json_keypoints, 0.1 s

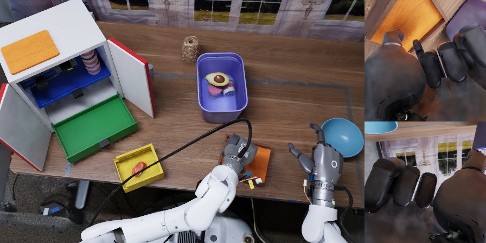R 475 -276 167, 75 31 -58, -61 67 -43, 76, tips -67 -120 237, -65 -209 236, -22 -139 132, -6 -145 127, 10 -152 120. L 400 -99 116, 11 1 -99, 99 -13 10, 20, tips -50 154 221, -51 183 221, -24 151 121, -4 154 117, 18 153 117. Camera 25 59 1118, 44 5 -90, 11 -99 0
{"right": {"points": [384.7, -313.5, 235.8, 504.6, -307.9, 187.6, 446.0, -243.8, 145.8], "thumb": [-66.9, -119.8, 236.8], "index": [-65.3, -209.1, 236.3], "middle": [-22.0, -139.4, 132.0], "ring": [-6.1, -144.9, 126.8], "little": [10.4, -152.5, 120.1]}, "left": {"points": [387.4, -100.4, 235.1, 420.0, -101.5, 117.9, 380.5, -96.5, 113.7], "thumb": [-50.3, 153.7, 220.7], "index": [-50.6, 183.4, 221.4], "middle": [-24.2, 150.7, 120.9], "ring": [-4.3, 154.2, 117.2], "little": [17.7, 153.2, 116.9]}}

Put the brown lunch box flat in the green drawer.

{"right": {"points": [384.7, -313.6, 236.0, 504.9, -308.3, 188.0, 445.8, -243.5, 145.9], "thumb": [-66.6, -120.6, 236.9], "index": [-65.2, -208.9, 236.4], "ring": [-6.1, -144.8, 126.9]}, "left": {"points": [374.5, -99.0, 225.6, 406.7, -102.0, 108.4, 368.0, -97.1, 104.2], "middle": [-24.2, 150.8, 120.9]}}
